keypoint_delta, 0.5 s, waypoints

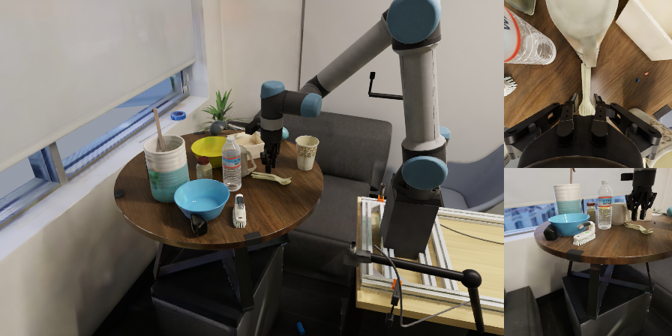R 65 671 1133, 0 100 0, 44 0 90, 33. Camera 733, 0 51 86, 100 0 0

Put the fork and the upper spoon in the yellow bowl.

R501522500497500493503500506
